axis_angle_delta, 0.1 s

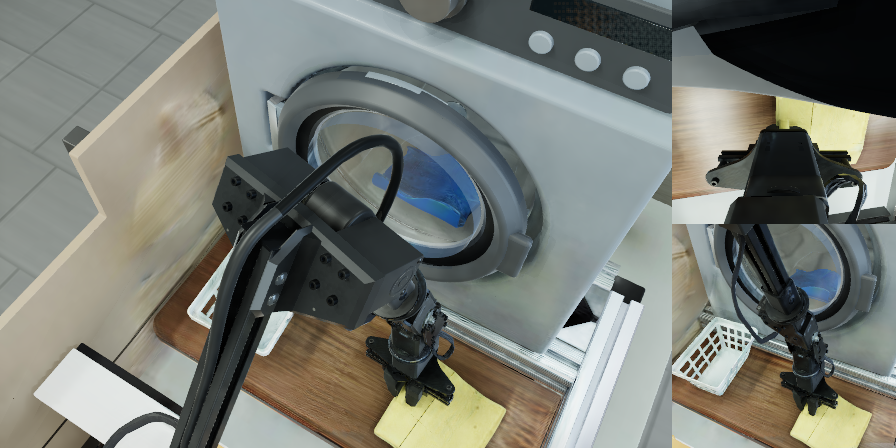R 244 -79 27, -2 -10 -99, -9 -99 10, 9. Camera -6 -139 715, 47 28 -84, 51 -86 0

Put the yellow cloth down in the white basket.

position: 0.4 -0.8 4.4; rotation: -0.32 -0.87 -0.37 1.5; gripper: 0.0
